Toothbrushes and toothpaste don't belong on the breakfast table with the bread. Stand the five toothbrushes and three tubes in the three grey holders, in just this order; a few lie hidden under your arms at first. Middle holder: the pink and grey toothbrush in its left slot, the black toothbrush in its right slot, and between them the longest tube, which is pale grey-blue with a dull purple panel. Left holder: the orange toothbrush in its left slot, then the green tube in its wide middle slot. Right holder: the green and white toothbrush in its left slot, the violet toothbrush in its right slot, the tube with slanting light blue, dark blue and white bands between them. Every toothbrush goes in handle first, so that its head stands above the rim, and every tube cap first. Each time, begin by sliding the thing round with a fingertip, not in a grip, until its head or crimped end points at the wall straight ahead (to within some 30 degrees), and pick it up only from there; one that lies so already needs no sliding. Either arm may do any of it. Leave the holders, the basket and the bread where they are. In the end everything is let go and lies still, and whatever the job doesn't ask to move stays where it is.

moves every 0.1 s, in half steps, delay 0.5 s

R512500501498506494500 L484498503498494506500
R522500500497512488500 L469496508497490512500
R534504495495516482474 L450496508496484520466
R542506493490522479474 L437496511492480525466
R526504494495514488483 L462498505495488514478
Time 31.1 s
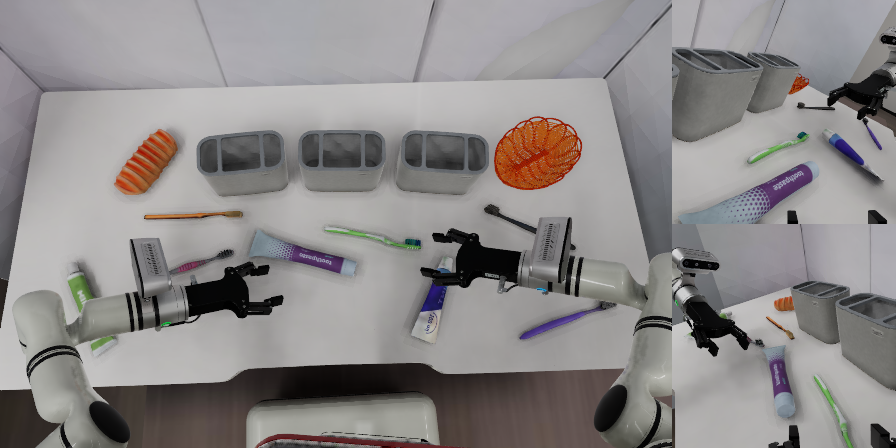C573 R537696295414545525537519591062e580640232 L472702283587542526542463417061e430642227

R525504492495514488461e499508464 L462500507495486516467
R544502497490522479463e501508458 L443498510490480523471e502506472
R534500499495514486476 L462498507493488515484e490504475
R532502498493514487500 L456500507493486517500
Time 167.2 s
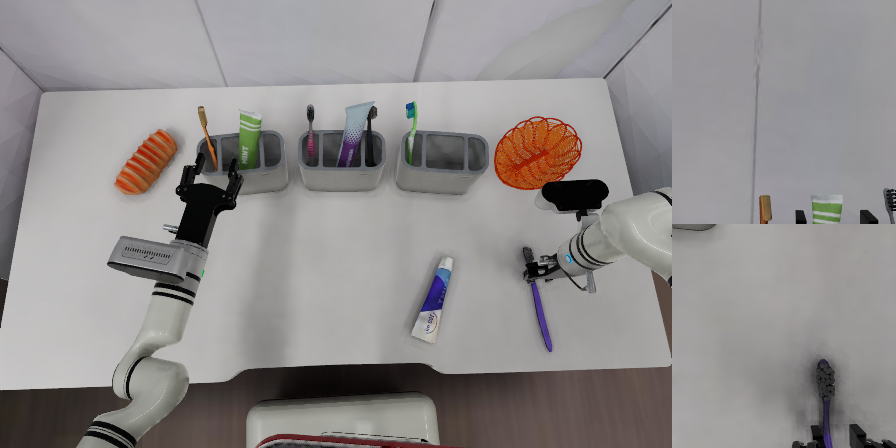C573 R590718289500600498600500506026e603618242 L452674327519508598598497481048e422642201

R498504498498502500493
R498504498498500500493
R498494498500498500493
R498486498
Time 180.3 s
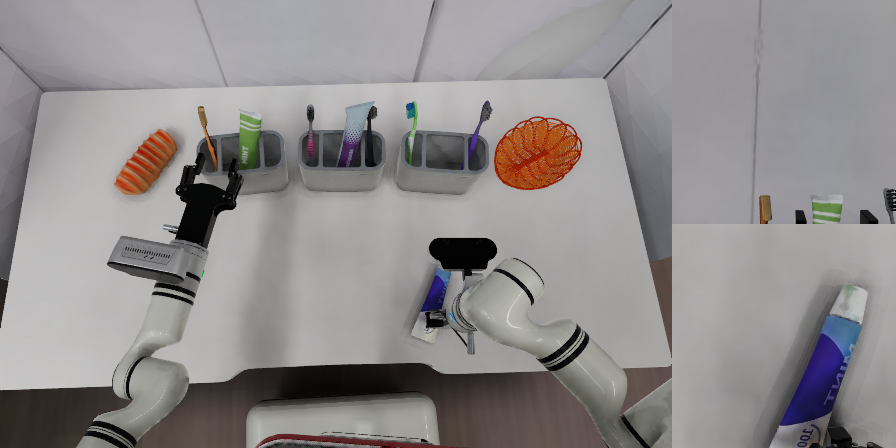C573 R545721269500600500600500500000e581640232 L452674327519508598598497481048e422642201

R459496543
R463496545
R467498547
R472498548
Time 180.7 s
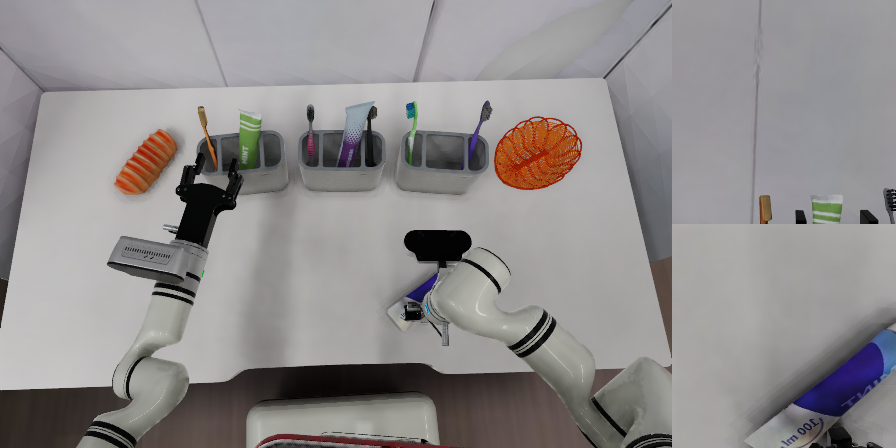C573 R535721272500600499600500499000e574639238 L452674327519508598598497481048e422642201

R480498554e478464548
R484496555e478460548
R501494560
R504496558
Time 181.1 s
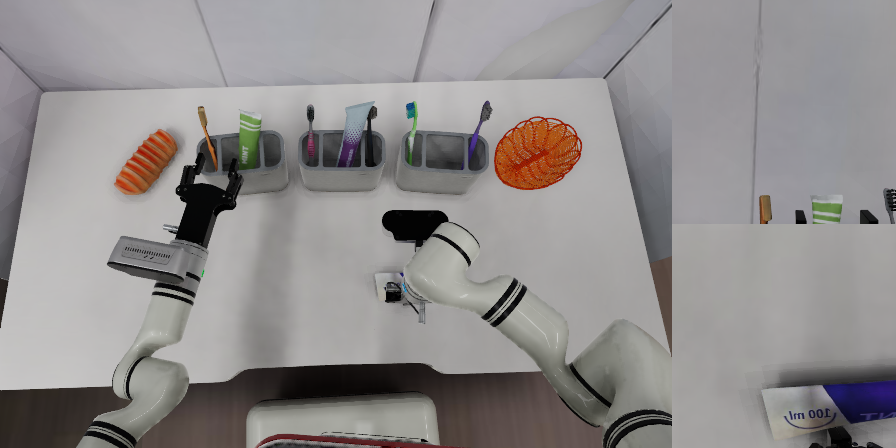C573 R530721280501600500600499500000e569635246 L452674327519508598598497481048e422642201

R514498555
R518498555
R528498550504502502500
R532498546506502502500
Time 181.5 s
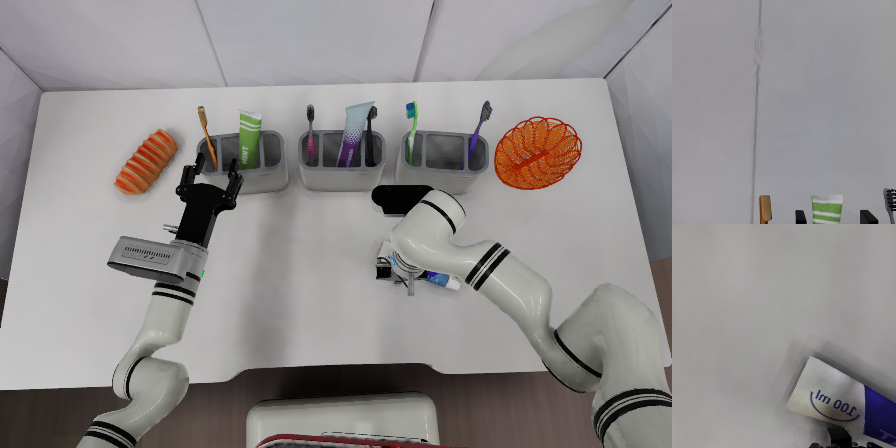C573 R527721290500600499600500500000e563629254 L452674327519508598598497481048e422642201

R541500537
R538498529504500502500
R523482516e532494504
R514474501
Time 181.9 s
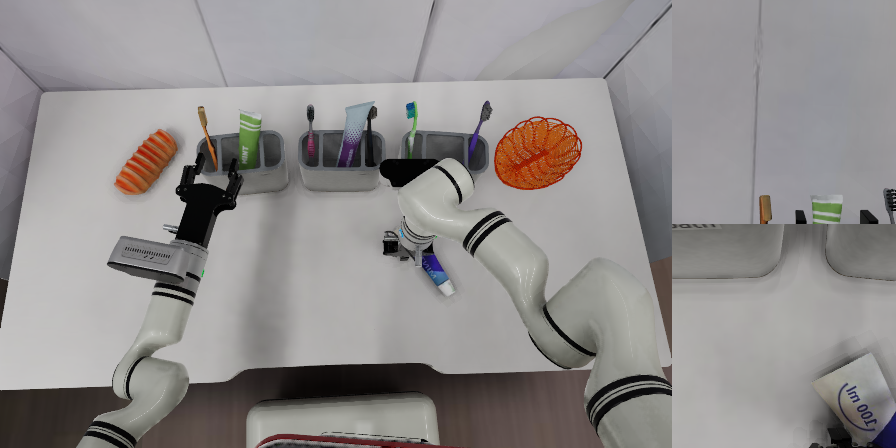C573 R531721302500600501600500500000e559623260 L452674327519508598598497481048e422642201

R504452478498500500540
R503434458496500498540
R510430443490500497540
R515434439486500497530
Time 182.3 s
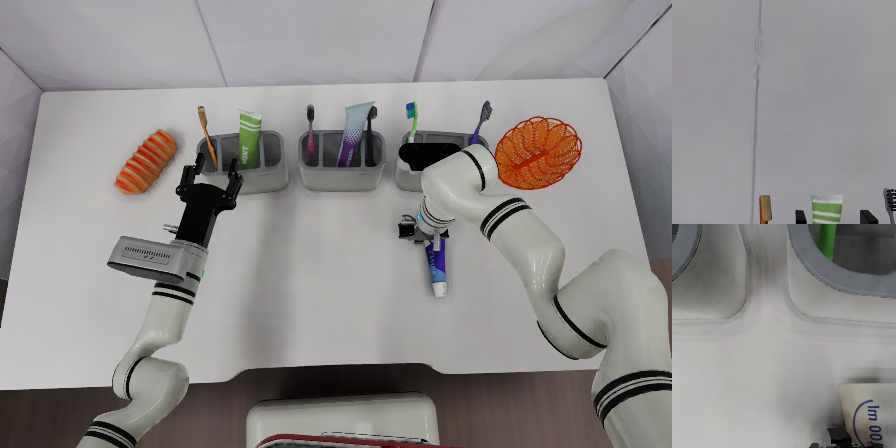C573 R537721308499600503600501500000e562621261 L452674327519508598598497481048e422642201

R509462463492500499517
R507488489498500498507
hold
hold
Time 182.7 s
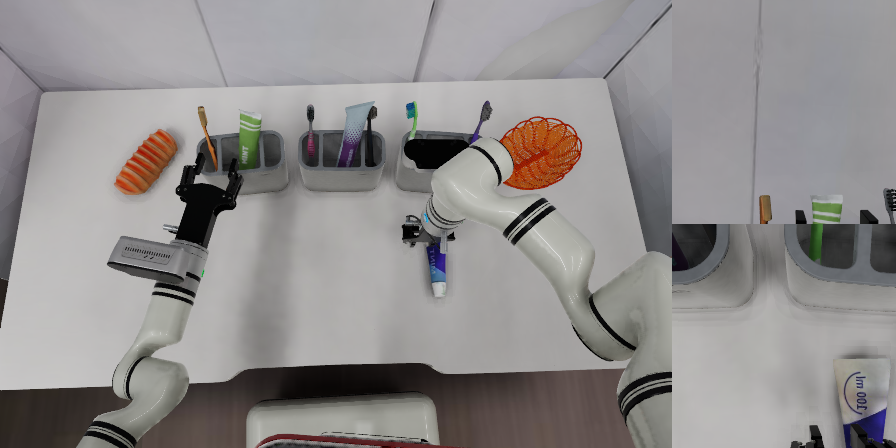C573 R538708301499600500600501500041e570621260 L452674327519508598598497481048e422642201

hold
R509510511
R514522521500502500500
R519534533
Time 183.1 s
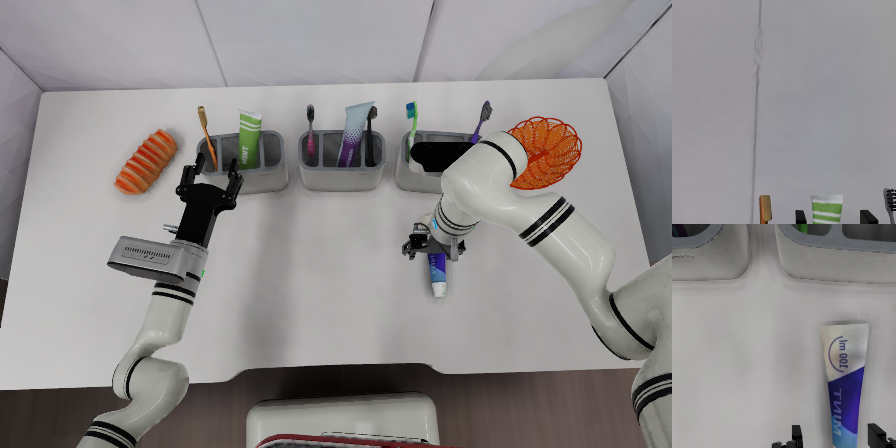C573 R539703296500600496600500500057e574620261 L452674327519508598598497481048e422642201

R521540540500504502500
R517542535
R508542527500504502500
R497542512
R492538505
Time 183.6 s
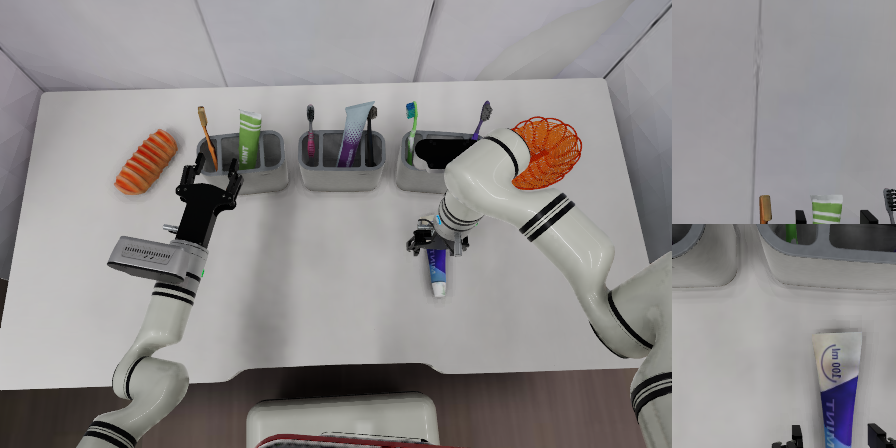C573 R542706299501600496600499499057e572619261 L452674327519508598598497481048e422642201

R490528497
R492518499
R494510498500498500460
R494504498500500500460
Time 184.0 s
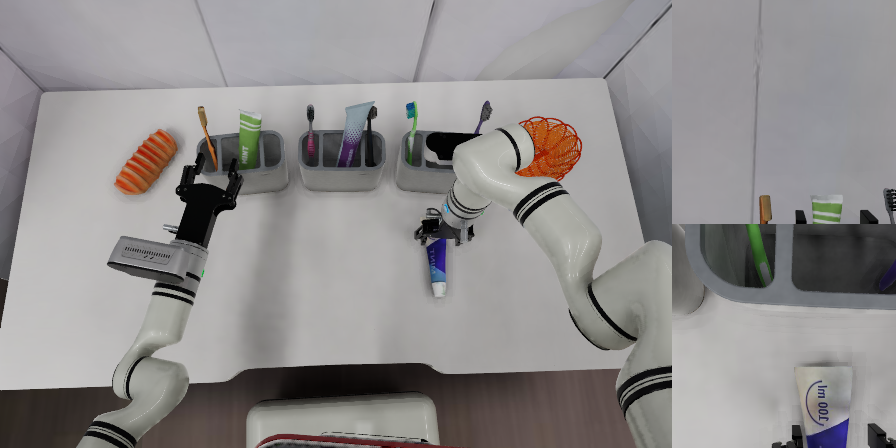C573 R546715306500600496600500496057e567618263 L452674327519508598598497481048e422642201

R498494498500500500460
R500486498500500500460
R502466498500500500460
R504450498500500500461
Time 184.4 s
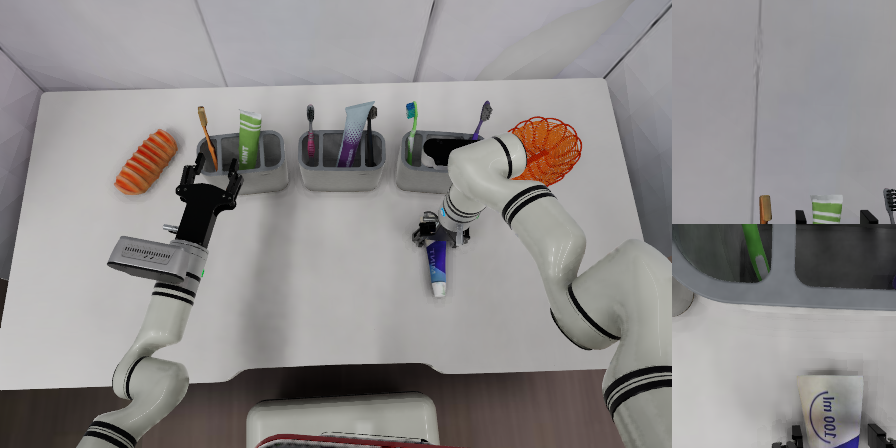C573 R545720306500600496600500496046e563619263 L452674327519508598598497481048e422642201

R506444500
R508446499
R504468500
R502490502
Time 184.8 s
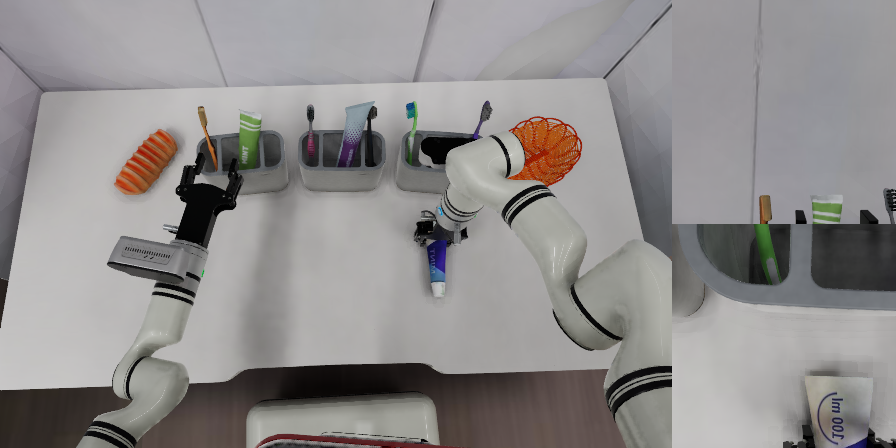C573 R544718306499600497600500496040e565618263 L452674327519508598598497481048e422642201

hold
hold
hold
hold
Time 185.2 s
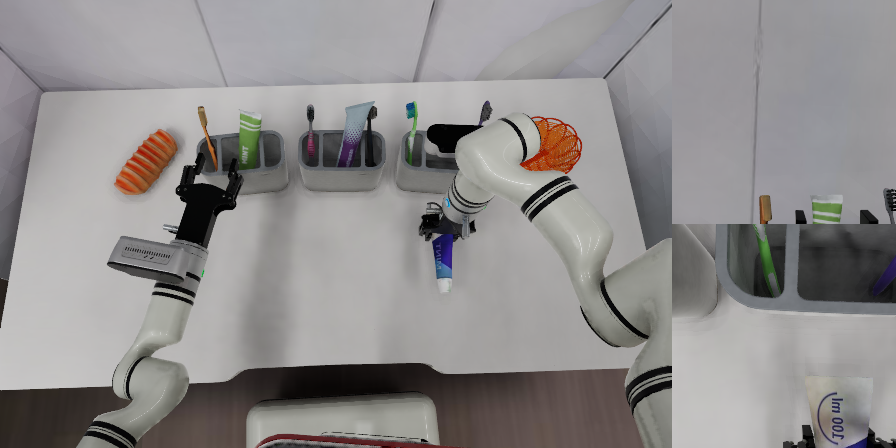C573 R545707306500600497600500497040e570617263 L452674327519508598598497481048e422642201

hold
hold
hold
R498482504508496499490
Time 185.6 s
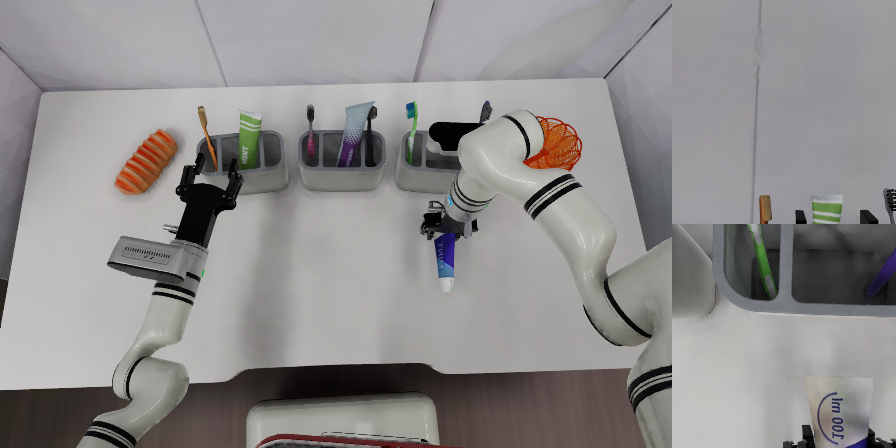C573 R545707306500600497600500496040e573617263 L452674327519508598598497481048e422642201

R499464510518494501490
R509450515526490500490
R515442517530486500490
R512440521532482502490
R514444523532482502490
R514450523530480504490
R510454525529478506490
R510456527529480508490
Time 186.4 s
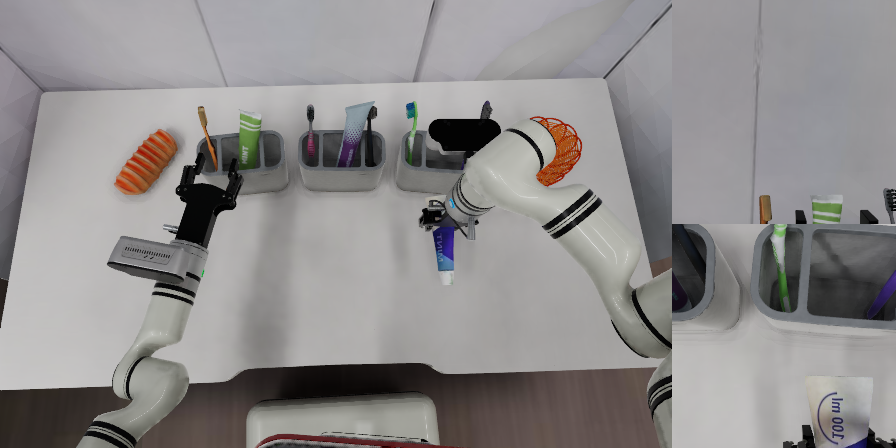C573 R543696309497599514600502505040e581618259 L452674327519508598598497481048e422642201

R508456527529480508490e544510452
R508460527529480510490e542514447
R506462530529482512490
R508462531529486514490
